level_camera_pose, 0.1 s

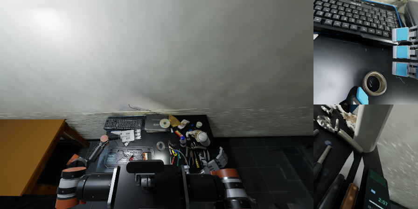R 430 1143 331, 3 64 77, -100 0 4, 141, tips -102 -34 149, -164 -200 127, -135 -219 125, -105 -236 123. L -298 1200 509, -23 87 44, 78 -10 61, 63, tips -101 58 140, -111 134 142, -85 152 141, -55 162 136. Camera 1253, -2 78 63, 100 3 0
R607786333503564577400500504141t500500500i500500500m500500500r500500500 L426800377477587544578490561063t500500500i500500500m500500500r500500500

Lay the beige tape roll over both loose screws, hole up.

Rr500499500 L413795377476587544578491561073i498504501m498504501r498504501
